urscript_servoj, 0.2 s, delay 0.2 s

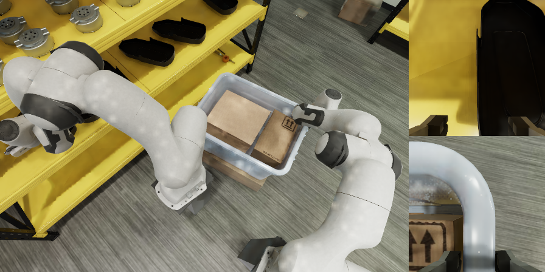R joints 18 75 5 -70 -8 145 59, 651 17 289, 0 0 -100, 21 -98 0, 31. L joints 118 39 0 -111 -56 165 128, -330 814 478, 2 42 -91, 100 -5 0, 54. Camera -146 26 1377, 31 29 -91, 68 -73 0
servoj([0.3221, 1.3015, 0.0896, -1.2276, -0.1424, 2.5233, 1.0315]) # right
rq_move(154) # right
servoj([2.0553, 0.6720, 0.0056, -1.9408, -0.9713, 2.8771, 2.2399]) # left
rq_move(79) # left

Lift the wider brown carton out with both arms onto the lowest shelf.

servoj([0.2821, 1.3419, 0.0873, -1.1447, -0.1463, 2.4804, 0.9872]) # right
rq_move(255) # right
servoj([2.0196, 0.3397, 0.1152, -2.3798, -0.8472, 2.8713, 2.1939]) # left
rq_move(71) # left
